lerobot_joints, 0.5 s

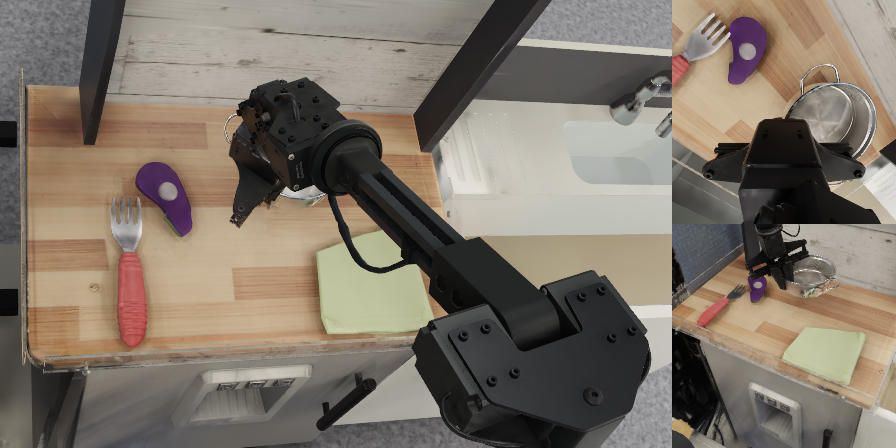R joints 15 16 17 -9 52 -32, 334 59 64, 13 -13 -98, 76 -62 18, 6. Camera -14 258 717, 41 -33 -85, -13 -94 31
{"j1.pos": 14.6, "j2.pos": 15.8, "j3.pos": 17.3, "j4.pos": -9.2, "j5.pos": 51.8, "j6.pos": -31.9, "grip.pos": 10}

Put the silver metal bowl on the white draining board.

{"j1.pos": 14.5, "j2.pos": 15.1, "j3.pos": 16.3, "j4.pos": -8.6, "j5.pos": 52.4, "j6.pos": -32.1, "grip.pos": 0}
